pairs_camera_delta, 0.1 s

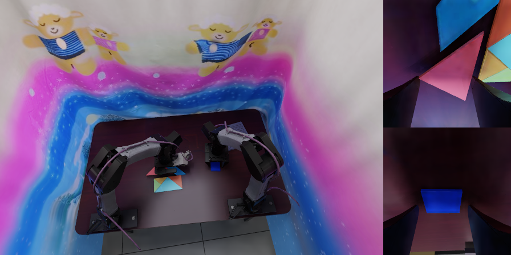R 123 189 1035, 3 53 85, 100 1 -4, 65. L -159 201 1027, 2 54 84, 8 84 -54, 67. Camera 1000, -2 -53 -85

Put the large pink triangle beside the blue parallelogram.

R: position x=+0 y=+0 z=+0 rotation rx=-0.1 ry=+0.1 rz=+0.0 grip=+1 | L: position x=-1 y=+5 z=+2 rotation rx=+0.0 ry=-1.6 rz=-1.8 grip=-4
